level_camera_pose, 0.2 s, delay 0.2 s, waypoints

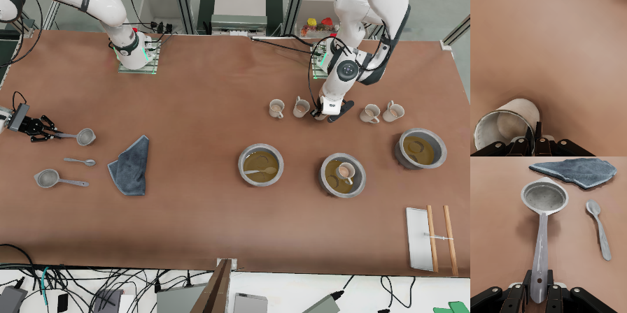R -822 1013 453, 76 64 -12, -13 -4 -99, 22. L 393 984 552, 8 99 8, -78 11 -62, 7. Camera 1037, 0 95 32, 100 0 0
R294753363576564488487496401022 L598746388508599508422511438007

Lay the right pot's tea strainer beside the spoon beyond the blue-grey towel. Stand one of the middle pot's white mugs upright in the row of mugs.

R295753364576564488487498401042 L598747389507599509421511439030
